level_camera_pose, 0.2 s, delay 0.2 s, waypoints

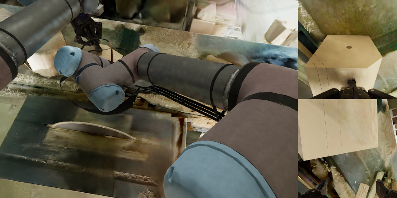R -37 656 461, 48 79 38, 54 -61 58, 87. L -164 616 573, 44 83 -34, 61 0 79, 1. Camera 760, 4 87 50, 100 -5 0
R491664365548579538554439558087 L459654393544583466561500579001

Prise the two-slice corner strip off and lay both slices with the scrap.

R467657359549567556538426555087 L459654393544583466561500579000
